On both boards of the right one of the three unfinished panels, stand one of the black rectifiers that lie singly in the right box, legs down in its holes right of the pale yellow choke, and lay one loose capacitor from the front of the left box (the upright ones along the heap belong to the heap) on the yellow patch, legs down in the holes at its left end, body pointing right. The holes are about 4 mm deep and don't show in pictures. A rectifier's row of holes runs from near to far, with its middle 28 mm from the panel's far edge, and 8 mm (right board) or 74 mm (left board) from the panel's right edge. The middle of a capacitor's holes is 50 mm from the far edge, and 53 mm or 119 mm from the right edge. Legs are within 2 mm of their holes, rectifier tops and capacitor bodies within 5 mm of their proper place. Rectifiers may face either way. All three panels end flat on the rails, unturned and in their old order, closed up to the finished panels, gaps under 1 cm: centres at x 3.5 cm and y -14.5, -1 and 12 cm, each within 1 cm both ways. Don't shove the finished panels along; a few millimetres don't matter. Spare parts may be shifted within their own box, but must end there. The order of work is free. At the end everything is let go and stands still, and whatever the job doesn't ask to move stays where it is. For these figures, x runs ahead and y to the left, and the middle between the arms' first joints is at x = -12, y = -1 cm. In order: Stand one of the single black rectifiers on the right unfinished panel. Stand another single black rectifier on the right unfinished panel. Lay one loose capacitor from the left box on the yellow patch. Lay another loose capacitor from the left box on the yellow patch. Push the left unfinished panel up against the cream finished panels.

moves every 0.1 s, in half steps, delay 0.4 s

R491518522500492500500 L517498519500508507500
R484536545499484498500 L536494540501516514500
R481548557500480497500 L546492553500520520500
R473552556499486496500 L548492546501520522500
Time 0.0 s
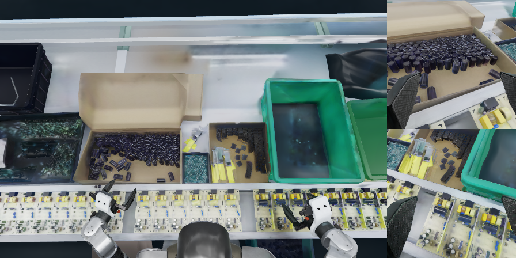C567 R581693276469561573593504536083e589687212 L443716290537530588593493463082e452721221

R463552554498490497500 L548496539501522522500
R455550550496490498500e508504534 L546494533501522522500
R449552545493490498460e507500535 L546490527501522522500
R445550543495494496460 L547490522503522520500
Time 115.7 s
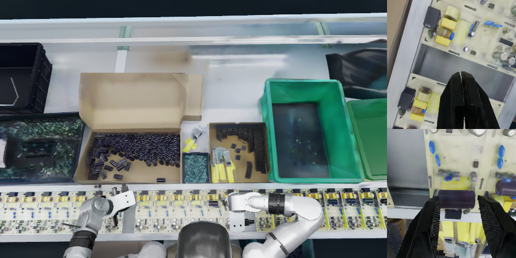C567 R538732276501599511400502491035e581671265 L445729271534594511536498407000e435665225

R499512498
R499514498498502501500
R499514498
R500510500
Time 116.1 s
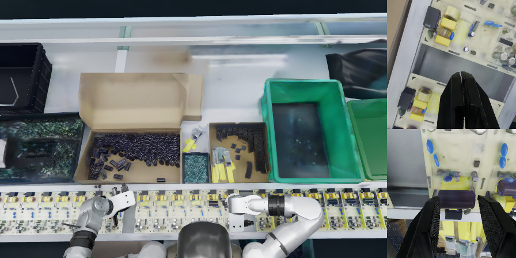C567 R538733276501599515400502493035e581672265 L445729271534594511536498407000e435665225

R500510500
R500510500
R500508500
R498506501500502500500
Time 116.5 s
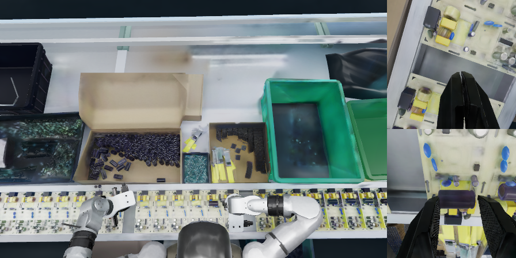C567 R538735276501599515400502493035e581673265 L445729271534594511536498407000e435665225

R500506500
R500506500
R500506500
R500508500
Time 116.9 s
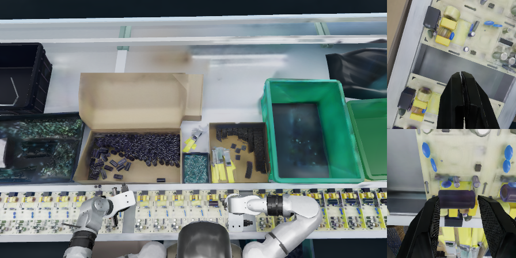C567 R538736277501599515400502494035e581673266 L445729271534594511536498407000e435665225

R500508500
R500508500
R498508501
R498508501
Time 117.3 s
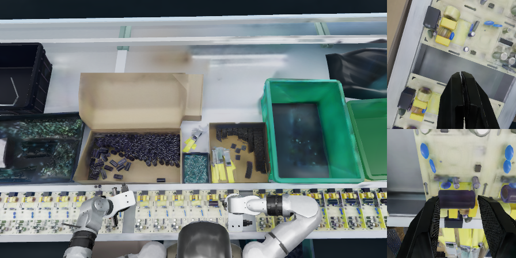C567 R538737277501599515400501495035e581674266 L445729271534594511536498407000e435665225

R500510500
R500508500e503516498
R500504500e503514498
R500500500
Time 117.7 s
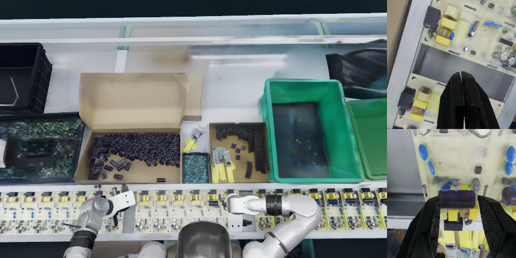C567 R538737277501599515400502494035e580674266 L445729271533594511536498407000e435665225

hold
hold
hold
hold
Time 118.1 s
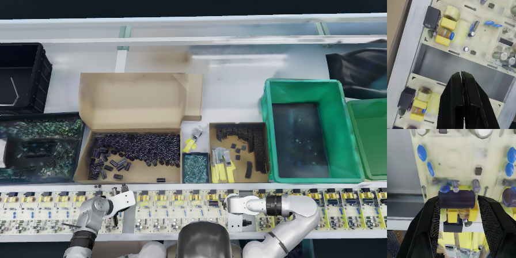C567 R538738277501599515400502494035e581676266 L445729271533594511536498407000e435665225

R500498500
R506498501
R510498500
R510500500
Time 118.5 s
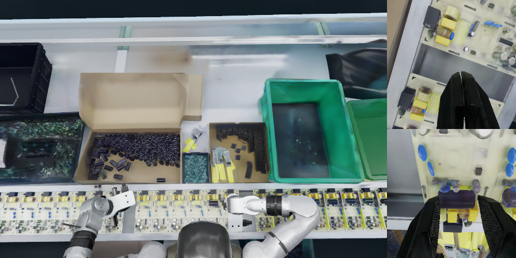C567 R538738277501599515400502494035e581676266 L445729271533594511536498407000e435665225

R504500499
R502502499
R500504497
R502506499
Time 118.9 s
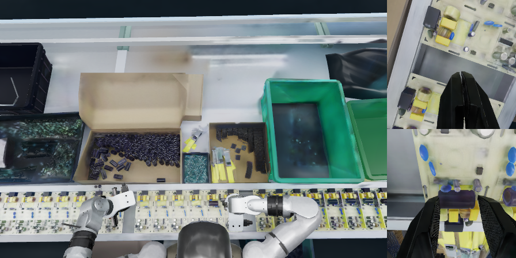C567 R538738277499599515400500494035e581676265 L445729271533594511536498407000e435665225

R502506499
R502506499
R500500500
hold
hold
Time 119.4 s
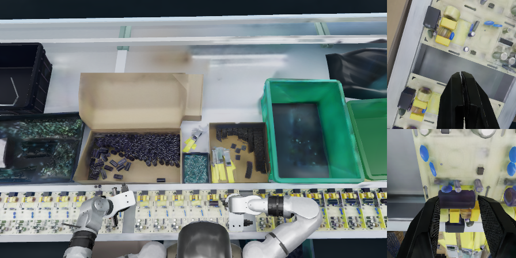C567 R538738277499599515400500495035e582676265 L445729271533594511536498407000e435665225

hold
R498500501500500500514 L500522503
R498500501500500500506 L496544505502500499500
R499488498 L496556505
R499476496 L498552504
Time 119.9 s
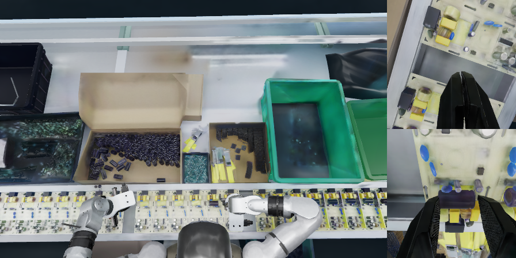C567 R538738277499599515400500494035e582676265 L445729271533594511536498407000e434665226

R500456493 L501540502
R500446490 L504530499
R513434490 L513516500
R528432491 L524506502
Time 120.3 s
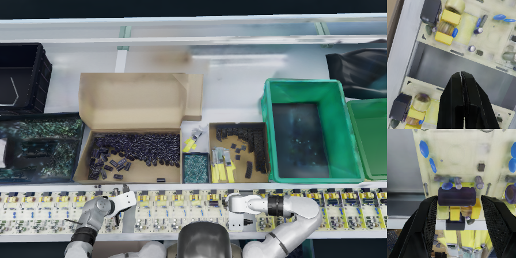C567 R539736278500599516400501495041e582674264 L445737272534593512536499407000e433667229

R522454493 L533502500
R507480492 L541500504
R498498494 L544498504
L551498504
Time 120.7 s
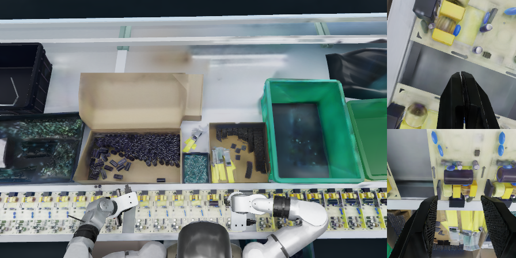C567 R540727278500599517400501496041e583670261 L446741272534593512537499407000e433668231

L555498503
L555498503
L554496501
L554496501
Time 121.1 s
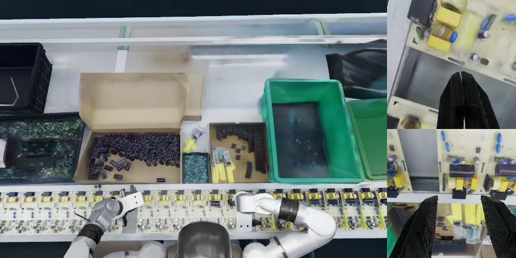C567 R542723277500599515400501494041e585667257 L450741272531594512538500407000e433668231

L546496500
L537498499
L527498499
L524498499
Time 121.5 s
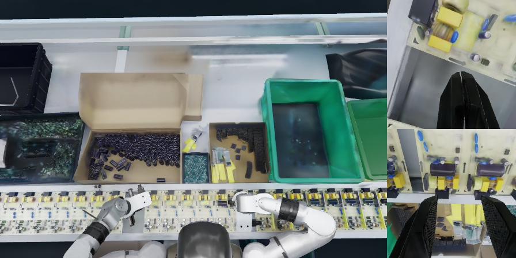C567 R542723276500599515400501494041e585667257 L457741273531594513538500407000e432669233

L514496499499504496500
L504496499499504496500
L496480498499504496500
L490466497
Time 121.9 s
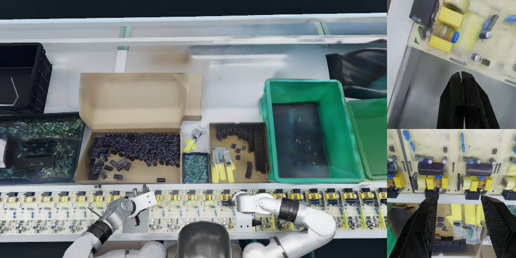C567 R542723276500599515400501494041e585667257 L460741273531594513538500408000e432669233

L490454497502502499533
L494456499502504499533
L502462499502504499522
L503470498
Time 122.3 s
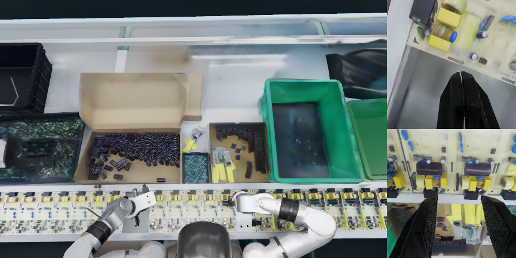C567 R542723276500599515400501494041e585667257 L460740272533594512538498407000e433669233

L502474499
L502478499
L503482500
L503484498
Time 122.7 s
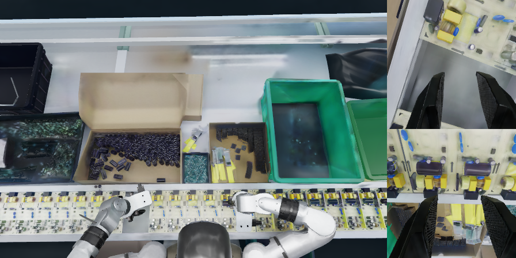C567 R542723276500599515400501494041e585667257 L458732272533594513537500407032e434666228

L503484498
L503482498
L504488499
L504492499
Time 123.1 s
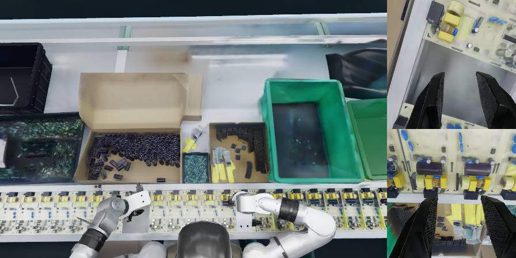C567 R542723276500599515400501494041e585667257 L457730272533594513536500407032e434665226

L504496499
L506498501
L506498501
L504498502
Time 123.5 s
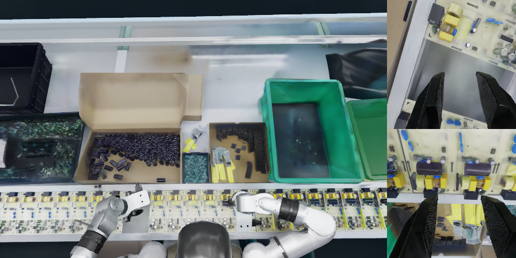C567 R542723276500599515400501494041e585667257 L457727272533594513536500407032e435665225

L503498500
hold
hold
hold
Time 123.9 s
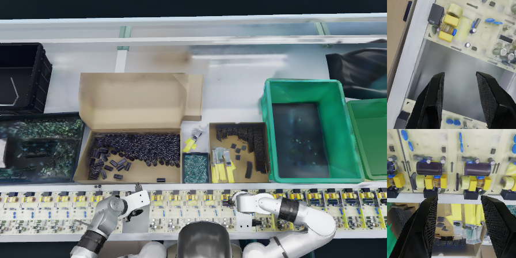C567 R542723276500599515400501494041e585667257 L457727272533594513537500407032e435665225

hold
hold
hold
hold
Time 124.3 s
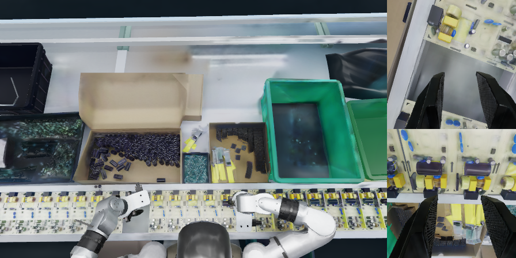C567 R542723276500599515400501494041e585667257 L457727272533594512536499407032e435665225

hold
hold
hold
hold
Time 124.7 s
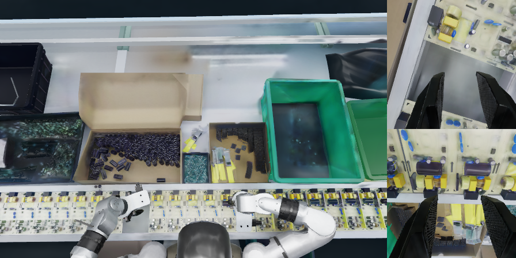C567 R542723276500599515400501494041e585667257 L457727272533594512536499407032e435665225

hold
hold
hold
hold
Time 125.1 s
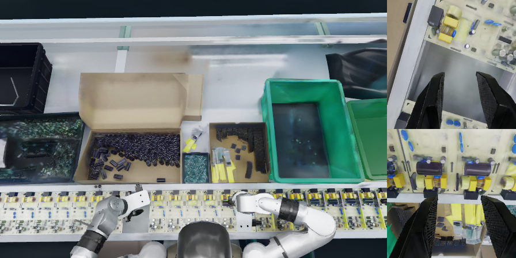C567 R542723276500599515400501494041e585667257 L457727272533593512536499407032e435665225

done
